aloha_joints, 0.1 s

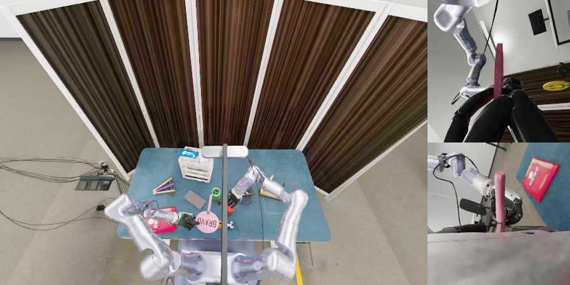R joints 72 -71 63 -83 107 81 -74, 297 -1 262, -28 93 -22, 32 -13 -94, 30, tips -14 97 114, -32 117 142, -31 74 86, -43 74 67, -58 71 57. L joints -57 -59 14 -99 138 43 211, 204 104 202, -10 -94 34, 37 -35 -86, 6, tips 16 99 108, 42 103 136, 34 77 77, 47 83 63, 62 81 51. Camera -63 18 1289, 62 2 -79, 3 -100 0
[-0.998, -1.026, 0.247, -1.729, 2.415, 0.743, 3.678, 0.07, 0.016, 0.099, 0.108, 0.042, 0.103, 0.136, 0.034, 0.077, 0.077, 0.047, 0.083, 0.063, 0.062, 0.081, 0.051, 1.255, -1.233, 1.103, -1.448, 1.867, 1.421, -1.299, 0.31, -0.014, 0.097, 0.114, -0.032, 0.117, 0.142, -0.031, 0.074, 0.086, -0.043, 0.074, 0.067, -0.058, 0.071, 0.057]

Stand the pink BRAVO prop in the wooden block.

[-0.974, -1.046, 0.179, -1.749, 2.338, 0.681, 3.694, 0.00, 0.016, 0.099, 0.108, 0.042, 0.103, 0.136, 0.034, 0.077, 0.077, 0.047, 0.083, 0.063, 0.062, 0.081, 0.051, 1.163, -1.154, 1.124, -1.558, 1.847, 1.372, -1.213, 0.37, -0.013, 0.097, 0.113, -0.032, 0.117, 0.142, -0.031, 0.074, 0.086, -0.043, 0.074, 0.067, -0.058, 0.071, 0.057]
